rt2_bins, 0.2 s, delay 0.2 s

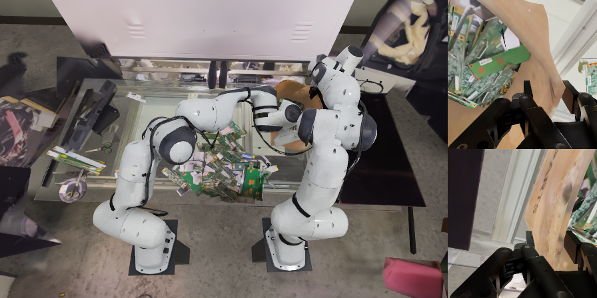R 677 -521 182, 15 10 -98, -24 97 6, 41. L 504 -271 166, 43 0 -90, -30 94 -14, 40. Camera -148 -1 1168, 46 -2 -89, -2 -100 1

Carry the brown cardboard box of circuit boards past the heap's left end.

0 128 128 128 128 127 128 254 128 128 128 128 129 129 255
